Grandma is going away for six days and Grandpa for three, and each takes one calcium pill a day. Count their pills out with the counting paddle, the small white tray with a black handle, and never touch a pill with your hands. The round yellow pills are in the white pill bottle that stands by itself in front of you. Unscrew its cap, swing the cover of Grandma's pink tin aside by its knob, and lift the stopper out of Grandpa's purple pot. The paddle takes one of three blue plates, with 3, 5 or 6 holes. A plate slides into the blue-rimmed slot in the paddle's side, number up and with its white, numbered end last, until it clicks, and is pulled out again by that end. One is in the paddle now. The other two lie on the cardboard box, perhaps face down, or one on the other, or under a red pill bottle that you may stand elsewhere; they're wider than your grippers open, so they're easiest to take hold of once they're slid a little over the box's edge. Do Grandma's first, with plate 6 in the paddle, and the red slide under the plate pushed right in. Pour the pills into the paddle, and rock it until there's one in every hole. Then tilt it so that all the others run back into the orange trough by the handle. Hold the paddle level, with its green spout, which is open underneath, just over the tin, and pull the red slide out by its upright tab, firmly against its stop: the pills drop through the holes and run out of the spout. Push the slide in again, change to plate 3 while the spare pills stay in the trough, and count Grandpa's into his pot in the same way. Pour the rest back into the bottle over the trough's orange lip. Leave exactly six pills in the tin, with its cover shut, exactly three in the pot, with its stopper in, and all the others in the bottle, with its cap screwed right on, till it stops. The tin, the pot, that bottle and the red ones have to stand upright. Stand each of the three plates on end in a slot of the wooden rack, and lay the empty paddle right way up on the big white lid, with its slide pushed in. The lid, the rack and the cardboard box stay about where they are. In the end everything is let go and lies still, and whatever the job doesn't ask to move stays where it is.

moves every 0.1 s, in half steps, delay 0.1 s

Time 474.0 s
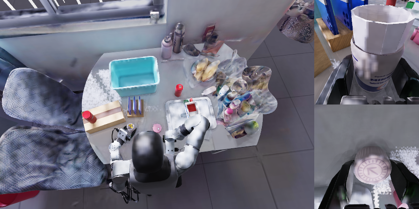C568 R520767297500600500400500502046e551686304 L464761319556523580582500443046e451741239

R502426500501492502490 L495406503505502505490
R498464491497490503490 L497432505505502505490
R499490494500488502490 L495458505503500505490
R501492506503488503490 L492462506505502505490
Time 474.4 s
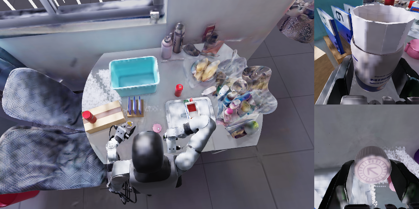C568 R520757298499600501400499498046e555678301 L464749320557524579581504441046e447739238

R502492511505488503490 L492460506505502505490
R502492511505488503490 L492460506505502505490
R499492512507490504490 L492462506505500505490
R500494508505492503490e512502493 L493470504505500503490e496502509
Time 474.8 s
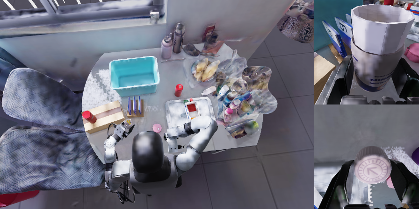C568 R520755299497600504400497491046e556677299 L463743321557525578579509439046e444738240

R498492508505492503490e513502491 L498472510505498503490
R495488511505490503490 L503472515505498505490
R492486515505488503490 L506472518506498510490
R492486515505490503490 L508474518506498510490
